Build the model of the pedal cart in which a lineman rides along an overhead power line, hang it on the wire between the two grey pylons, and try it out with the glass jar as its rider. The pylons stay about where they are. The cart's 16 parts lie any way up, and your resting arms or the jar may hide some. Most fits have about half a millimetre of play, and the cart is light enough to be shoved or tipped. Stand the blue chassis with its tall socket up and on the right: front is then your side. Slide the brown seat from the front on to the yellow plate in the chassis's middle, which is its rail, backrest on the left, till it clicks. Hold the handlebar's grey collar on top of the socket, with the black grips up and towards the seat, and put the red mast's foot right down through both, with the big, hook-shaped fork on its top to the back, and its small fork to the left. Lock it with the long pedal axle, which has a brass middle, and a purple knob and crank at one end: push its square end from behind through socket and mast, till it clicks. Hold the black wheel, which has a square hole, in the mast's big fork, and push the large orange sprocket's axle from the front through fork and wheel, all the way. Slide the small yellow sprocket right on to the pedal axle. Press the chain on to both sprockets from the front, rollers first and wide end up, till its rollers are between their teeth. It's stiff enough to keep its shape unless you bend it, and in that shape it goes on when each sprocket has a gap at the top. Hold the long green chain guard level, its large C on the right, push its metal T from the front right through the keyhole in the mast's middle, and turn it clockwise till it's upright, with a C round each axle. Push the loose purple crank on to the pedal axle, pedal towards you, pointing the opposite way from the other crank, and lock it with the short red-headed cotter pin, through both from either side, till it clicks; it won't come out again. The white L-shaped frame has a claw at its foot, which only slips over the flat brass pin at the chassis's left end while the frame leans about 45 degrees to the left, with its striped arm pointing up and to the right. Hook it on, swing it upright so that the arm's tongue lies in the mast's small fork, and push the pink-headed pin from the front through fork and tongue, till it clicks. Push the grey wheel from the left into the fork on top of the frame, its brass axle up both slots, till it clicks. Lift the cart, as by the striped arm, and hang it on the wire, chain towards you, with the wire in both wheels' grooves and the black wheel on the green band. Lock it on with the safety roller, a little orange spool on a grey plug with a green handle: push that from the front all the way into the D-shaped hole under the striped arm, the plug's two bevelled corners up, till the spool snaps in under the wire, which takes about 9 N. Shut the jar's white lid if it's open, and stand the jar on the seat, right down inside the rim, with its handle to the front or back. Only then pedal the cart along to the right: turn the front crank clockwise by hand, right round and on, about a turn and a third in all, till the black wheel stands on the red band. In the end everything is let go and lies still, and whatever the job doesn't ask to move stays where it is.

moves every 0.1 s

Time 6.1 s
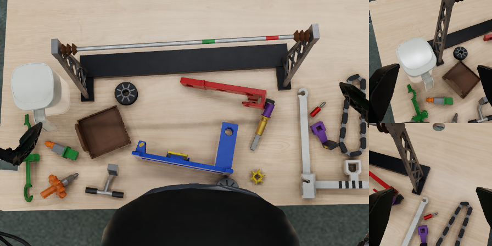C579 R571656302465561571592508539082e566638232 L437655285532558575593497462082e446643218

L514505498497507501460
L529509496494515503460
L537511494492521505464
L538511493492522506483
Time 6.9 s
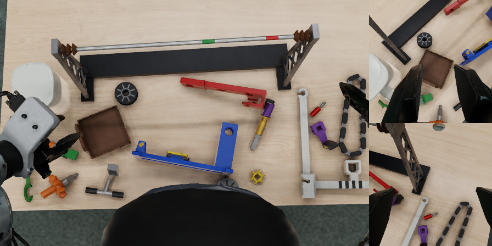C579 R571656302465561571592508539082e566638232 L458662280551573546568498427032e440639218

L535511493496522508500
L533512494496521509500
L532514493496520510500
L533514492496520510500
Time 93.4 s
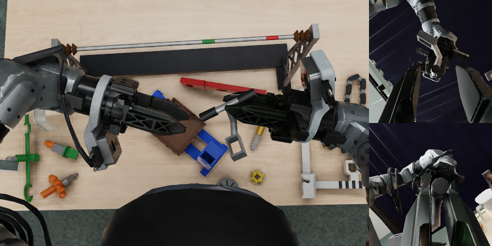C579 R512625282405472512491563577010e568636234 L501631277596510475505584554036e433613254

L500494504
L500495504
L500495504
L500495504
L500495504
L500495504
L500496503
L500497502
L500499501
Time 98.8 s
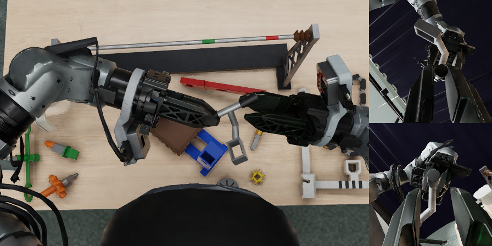C579 R518627281405472512491564576028e571635232 L511629278596509473508582557011e438615260

R510502499 L499499502
R506501500 L499499502
R503500500 L499499502
R502500500 L499499502
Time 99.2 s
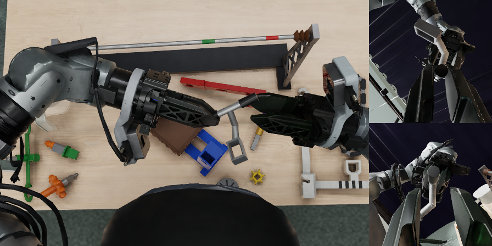C579 R520627281405472512491564576028e571634232 L511629278596510473508582557011e438615259

R508504499502500496500 L499499502
R515508499503500492500
R521515499505500486500
R524519499506500482500
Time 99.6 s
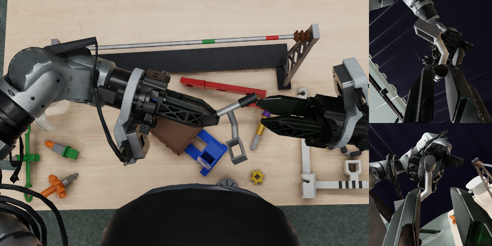C579 R525631281402482511497562578028e574631231 L511629278596510473508582557011e438615259

R523523500507500480500
R521524501508501480500
R516525503509501480500e510486500
R514527504509500479500e510486501
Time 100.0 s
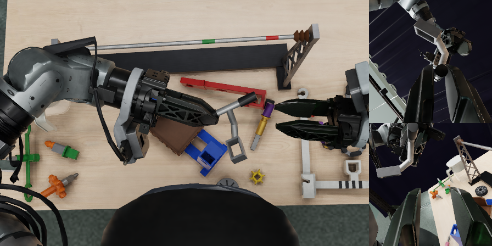C579 R531639281401506510512554584028e578627231 L511629278596510473507582557011e438615259

R510528506509500479500
R508528507510500480500
R507528509510500480500
R507529510510500479500
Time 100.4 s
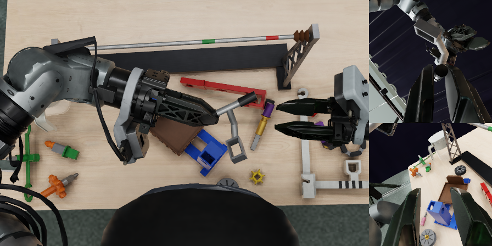C579 R533649283405528512523540589028e579625232 L511629278596510473507582557011e438615259

R506530512510500479500
R505531512509500478500
R505532514509499478527
R504533514508498479527
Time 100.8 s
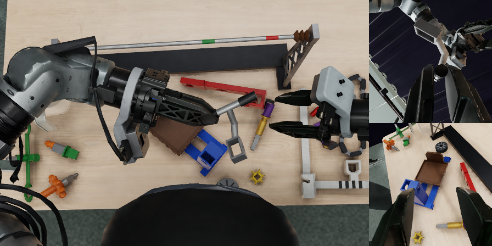C579 R534660288415550515531524592047e578626235 L511629278596510473507582557011e438615259

R504534515507498479514
R505535515506498478500
R506536516505497478500
R507535516504496478500
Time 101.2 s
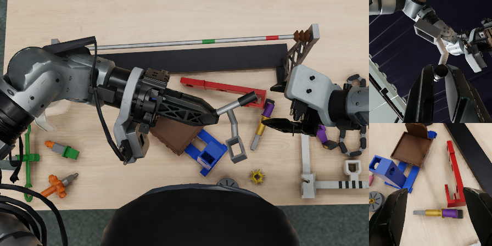C579 R534672293428568517531510594055e575627240 L511629278596510473507582557011e438615259

R506525510502497485500
R507521508501497487500
R506519509501497488500
R506518511501497488500
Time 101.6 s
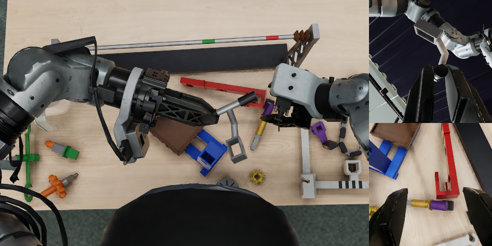C579 R536680296439578515529504596055e572628245 L511629278596510473507582557011e438615259

R506516508501498489500
R506513507501498491500
R505510506501498493500
R505508506501498494500
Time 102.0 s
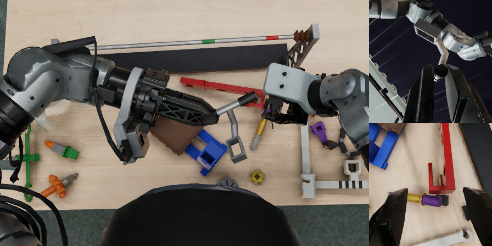C579 R537684298447583514527501596055e569628248 L511629278596510473507582557011e438615259

R503507506500498494500
R503505505500498496500
R503505505500498496500
R503505505501498496500
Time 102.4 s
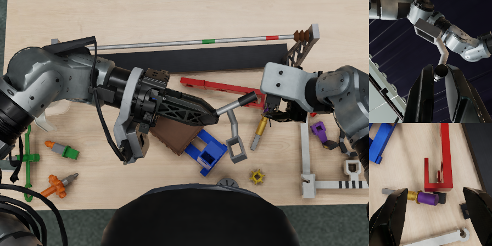C579 R538687299450586513525500597055e568628250 L511629278596510473507582557011e438615259

R502503504501499497500
R502501503
R501499503
R501499502
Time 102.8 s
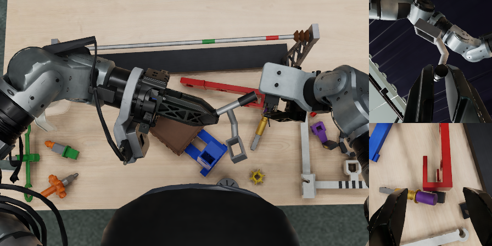C579 R538688299451587513525500597055e567629251 L511629278596510473507582557011e438615259

R501498503
R501498502
R501498502
R500498503
R500498502
R501498502
R501498503
R501498502
R501498502
R501498502
R501498503
R501498502
R501498502
R501498502
R501498502
R501498502
R501498502
R501499502
R502499502
R501499502
R501498502
R501499502
R501499502
R501498503
R501498502
R501499502
R501499502
R501499502
R498506502501500499500
R494511503502500498500
R495511503
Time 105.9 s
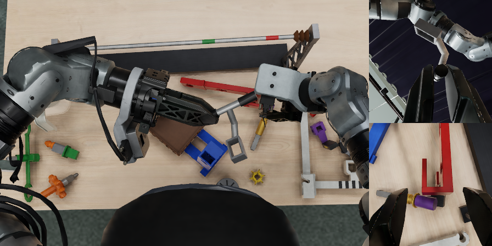C579 R537689300452587514525498597055e566629251 L511629278596510473507582557011e438615259

R496509503
R496509503
R495509502
R497508502
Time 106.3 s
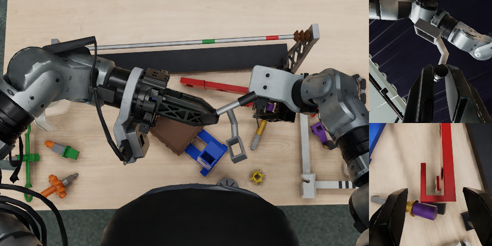C579 R535693300453587514525498597055e563631252 L511629278596510473507582557011e438615259

R497507502
R496507502
R497505501
R498504501
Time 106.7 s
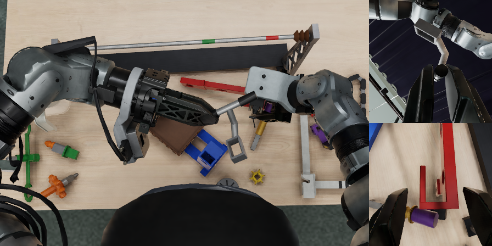C579 R534695301453587514525497597055e561631253 L511629278596510473507582557011e438615259

R498503501
R498502501
hold
R499500501500499500460
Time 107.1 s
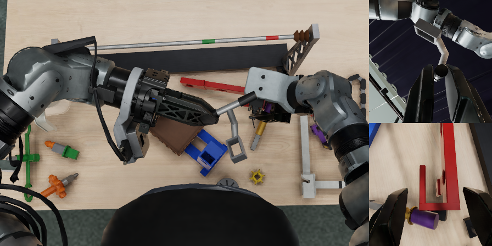C579 R534696301453587514525497597047e560631254 L511629278596510473507582557011e438615259

R498500501500499500460
R498500501500499500460
R498500501500499500467
R498500500500499499467
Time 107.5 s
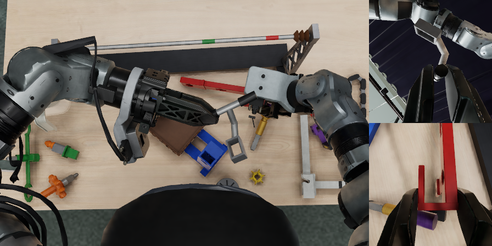C579 R534696301453587514525497597034e560631254 L511629278596510473507582557011e438615259

R498500500500499499467
hold
hold
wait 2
R500495500 L499507500502495506490
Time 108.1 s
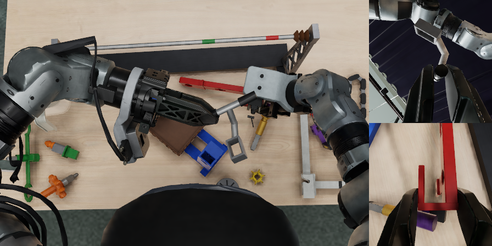C579 R533696301454587514524497597034e560631254 L511629278596511474506582557011e437615259

R500491500 L497514500504490511490
R499484500 L496519497505488513490
R500480500 L497521497505488513490
R500480500 L496523497505488513490
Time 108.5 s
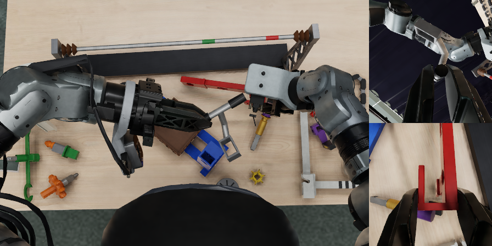C579 R534691301455588514523496597034e563630253 L508637278595528490484577561011e433614254

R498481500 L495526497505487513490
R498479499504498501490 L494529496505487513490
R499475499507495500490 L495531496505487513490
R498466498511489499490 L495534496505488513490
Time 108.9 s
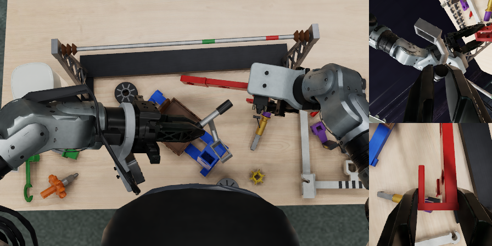C579 R534684300455588516519492598034e568628251 L506647278590544507461569561011e430615248

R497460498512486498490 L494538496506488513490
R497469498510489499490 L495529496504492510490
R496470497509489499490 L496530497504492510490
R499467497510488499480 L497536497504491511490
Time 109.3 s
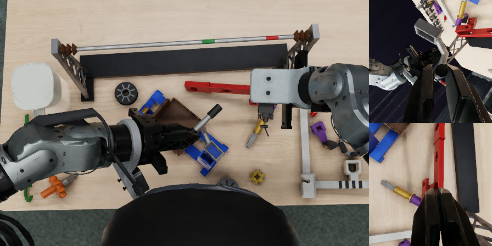C579 R533673299455587519503480598000e573624248 L504658278582554521446560558011e429618245

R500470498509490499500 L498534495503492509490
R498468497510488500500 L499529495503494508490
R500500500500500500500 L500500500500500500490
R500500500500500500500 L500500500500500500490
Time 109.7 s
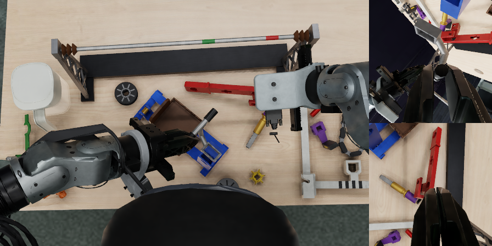C579 R533666298454586521493473596000e576621247 L504664278577558527438554557011e430622244

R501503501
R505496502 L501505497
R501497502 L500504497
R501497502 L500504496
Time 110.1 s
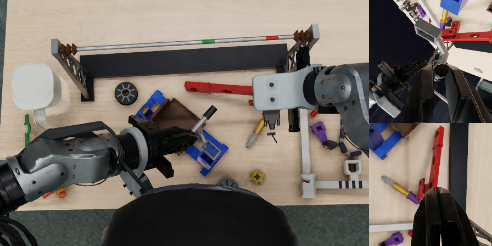C579 R533667297454587520494475597000e576621247 L503663278577558528438555556011e430621244

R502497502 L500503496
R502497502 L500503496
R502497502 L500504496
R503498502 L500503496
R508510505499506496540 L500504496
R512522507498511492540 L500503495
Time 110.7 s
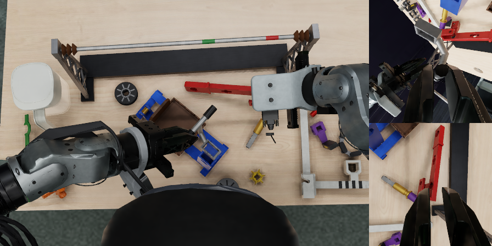C579 R533669298457588520496476597021e575622248 L503663278577558528438555556011e430621244

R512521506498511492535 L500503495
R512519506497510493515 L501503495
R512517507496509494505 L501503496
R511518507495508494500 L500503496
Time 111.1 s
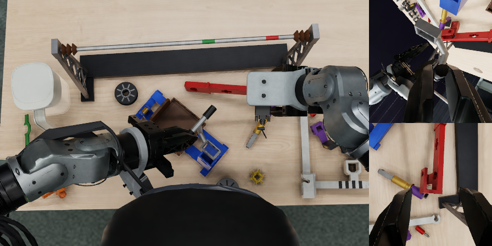C579 R536676299466592520505481598046e572624250 L503664279577558528438555556011e430621244

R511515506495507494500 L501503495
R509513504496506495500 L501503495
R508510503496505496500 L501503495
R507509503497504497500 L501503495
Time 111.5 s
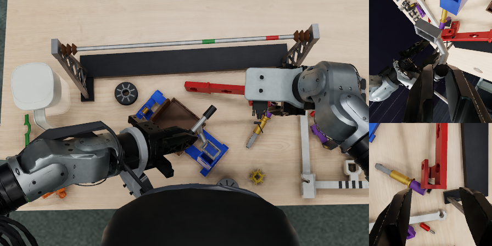C579 R538681300472594517509485598046e570625252 L503664279577558528438555556012e430621244

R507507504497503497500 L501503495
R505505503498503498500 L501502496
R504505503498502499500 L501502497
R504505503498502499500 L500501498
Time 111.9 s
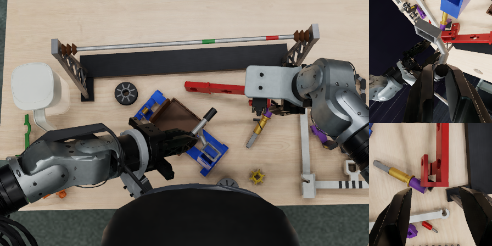C579 R539683300475596514512489599046e568626253 L503664278577558527438555556012e430621244

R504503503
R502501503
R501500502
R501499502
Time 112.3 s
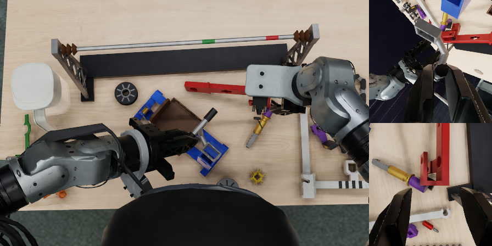C579 R540684300476596513513490599046e567626254 L503664278577558527438555556012e430621244

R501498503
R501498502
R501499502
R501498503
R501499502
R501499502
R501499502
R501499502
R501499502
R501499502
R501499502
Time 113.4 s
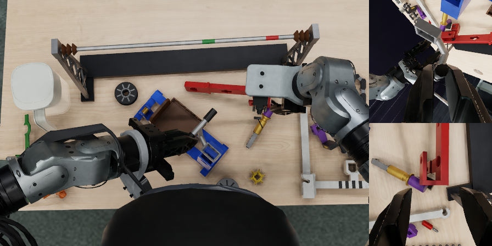C579 R540684301476596513512490599046e567626254 L503664277577558527438555556012e430621244

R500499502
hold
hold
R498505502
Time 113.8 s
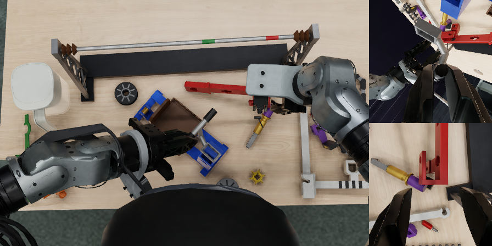C579 R540685301476596513513490599046e567626254 L503664277577558527438555556012e430621244

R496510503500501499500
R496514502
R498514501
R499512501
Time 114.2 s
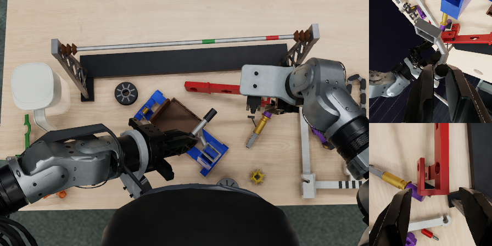C579 R538689302476596513514490599046e564628255 L503664277577558527438555556012e430621244

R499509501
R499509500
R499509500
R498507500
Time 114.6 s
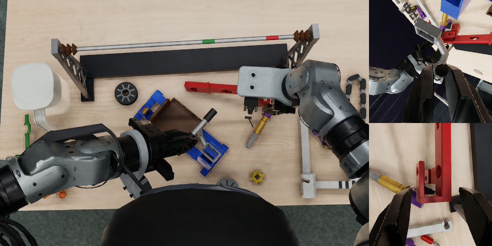C579 R538691302476596513514490598046e562628255 L503664277577558527438555556012e430621244

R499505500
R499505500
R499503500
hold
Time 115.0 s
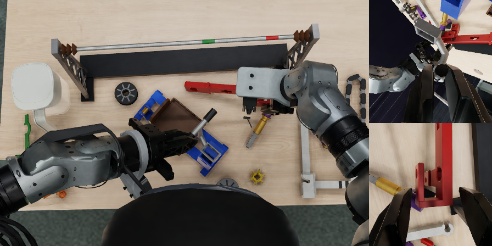C579 R538693302476596513514490598046e561629256 L503664277577558527438555556012e430621244

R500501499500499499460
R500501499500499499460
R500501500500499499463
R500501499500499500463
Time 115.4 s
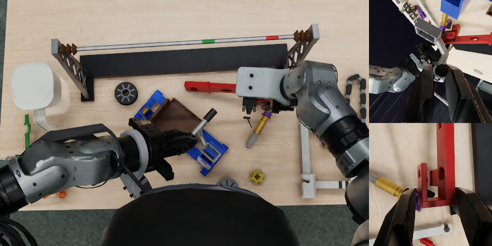C579 R538693302477596513514489599037e561629256 L503664277577558527438555556012e430621244

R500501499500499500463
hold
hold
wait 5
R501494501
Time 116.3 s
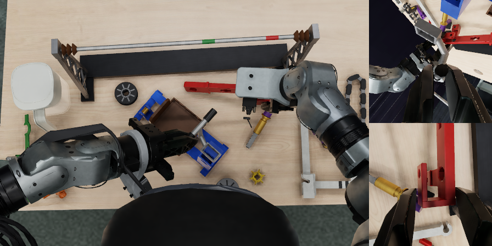C579 R538693302477596514513489599037e562629256 L503664277577558527438555556012e430621244

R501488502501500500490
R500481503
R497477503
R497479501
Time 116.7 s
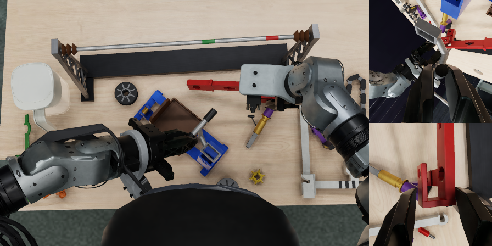C579 R539688302478597514512489599037e564627255 L503664277577558527438555556012e430621244

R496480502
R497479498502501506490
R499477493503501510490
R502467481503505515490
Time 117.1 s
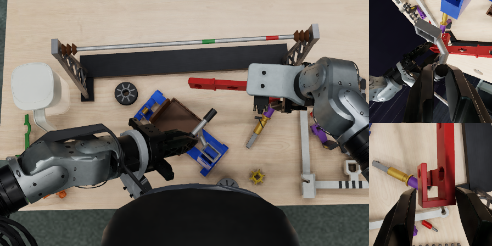C579 R540682299472595515515489598037e570625251 L503664277577558527438555556012e430621244

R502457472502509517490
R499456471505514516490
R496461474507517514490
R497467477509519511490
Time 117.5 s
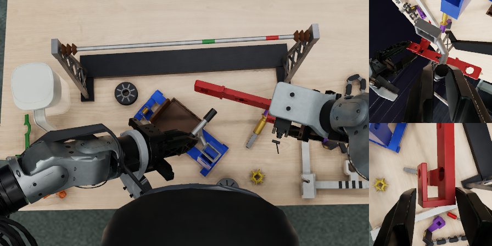C579 R542670287461589524534490594037e578624237 L503664277577558527438555556012e430621244

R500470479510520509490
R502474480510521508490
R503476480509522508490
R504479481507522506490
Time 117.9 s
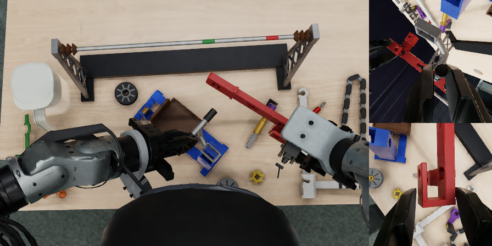C579 R542663278461582541558487580037e580624223 L503664277577558527438555556012e430621244

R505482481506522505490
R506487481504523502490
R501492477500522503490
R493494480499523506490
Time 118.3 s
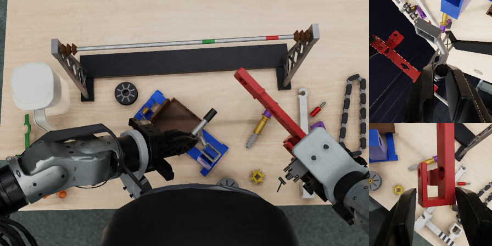C579 R546660272475580554577482562037e584613217 L503664277577558527438555556012e430621244

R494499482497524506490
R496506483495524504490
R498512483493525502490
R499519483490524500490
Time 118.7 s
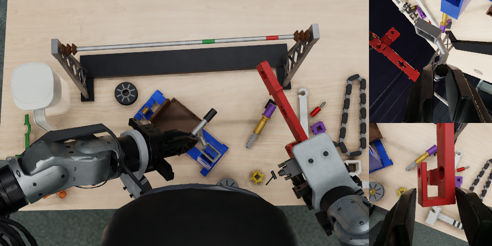C579 R546660270488580558590484541037e587604222 L503664277577558527438555556012e430621244

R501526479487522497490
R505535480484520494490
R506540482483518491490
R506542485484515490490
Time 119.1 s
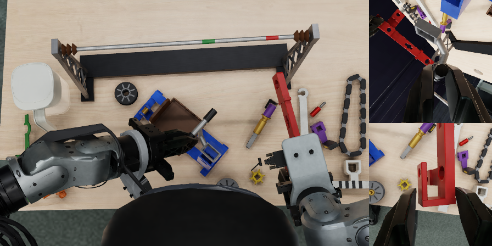C579 R546671266507588547597484517037e582620226 L503664277577558527438555556012e430621244

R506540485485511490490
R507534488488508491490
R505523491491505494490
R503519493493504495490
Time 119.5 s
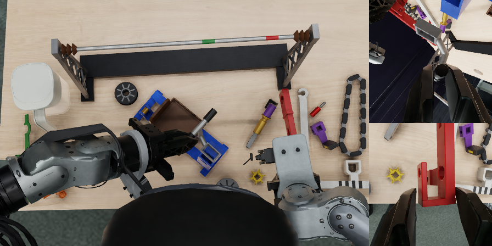C579 R548681264519592535597476509037e577628228 L503664277577558527438555556012e430621244

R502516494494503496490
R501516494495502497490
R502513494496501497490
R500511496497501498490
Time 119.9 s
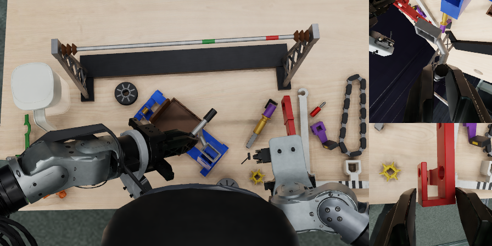C579 R548686263524593530596473508037e575631229 L503664277577558527438555556012e430621244

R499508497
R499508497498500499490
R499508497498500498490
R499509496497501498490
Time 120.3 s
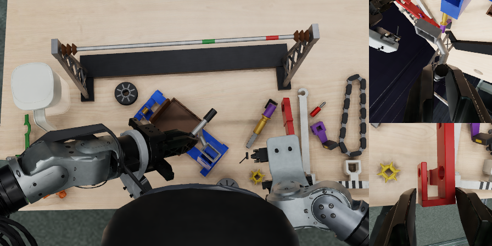C579 R548688263526593528596471507037e574632230 L503664277577558527438555556012e430621244

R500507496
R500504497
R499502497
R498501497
